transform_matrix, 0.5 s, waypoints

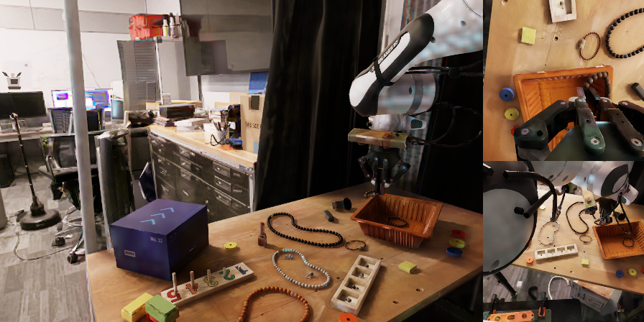R 465 -360 163, 2 0 -100, 100 5 2, 7. Camera 128 478 466, 70 -67 -25, -69 -72 -3
matrix: -0.051 0.998 0.019 0.465 0.999 0.051 -0.004 -0.360 -0.005 0.019 -1.000 0.163; gripper: 0.007

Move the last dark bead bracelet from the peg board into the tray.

matrix: -0.059 0.998 0.025 0.458 0.998 0.060 -0.004 -0.434 -0.005 0.025 -1.000 0.121; gripper: 0.000
